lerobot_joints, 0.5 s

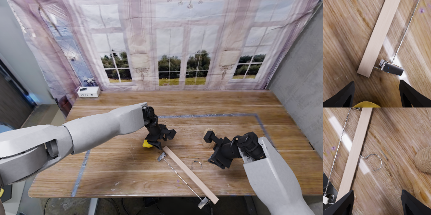R joints 2 -23 10 116 47 -54 81, 476 -164 168, 28 34 -90, 82 -57 5, 58. L joints 63 34 -92 -75 11 6 63, 575 54 92, -20 -36 -91, -89 47 1, 57. Torso joints -100. Base. Camera 157 59 814, 68 0 -73, 0 -100 0
{"right_j1.pos": 2.4, "right_j2.pos": -22.7, "right_j3.pos": 10.4, "right_j4.pos": 115.7, "right_j5.pos": 47.4, "right_j6.pos": -54.3, "right_j7.pos": 80.9, "right_grip.pos": 64, "left_j1.pos": 62.8, "left_j2.pos": 33.7, "left_j3.pos": -92.1, "left_j4.pos": -74.5, "left_j5.pos": 10.6, "left_j6.pos": 5.5, "left_j7.pos": 63.0, "left_grip.pos": 64, "t1.pos": -100.0, "forward.pos": 0.0, "left.pos": 0.0, "turn_left.pos": 0.0}

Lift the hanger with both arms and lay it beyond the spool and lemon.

{"right_j1.pos": 13.3, "right_j2.pos": -7.6, "right_j3.pos": 3.9, "right_j4.pos": 122.6, "right_j5.pos": 64.7, "right_j6.pos": -52.7, "right_j7.pos": 84.3, "right_grip.pos": 60, "left_j1.pos": 63.2, "left_j2.pos": 30.0, "left_j3.pos": -92.1, "left_j4.pos": -71.8, "left_j5.pos": 7.4, "left_j6.pos": -4.0, "left_j7.pos": 67.6, "left_grip.pos": 63, "t1.pos": -100.0, "forward.pos": 0.0, "left.pos": 0.0, "turn_left.pos": 0.0}
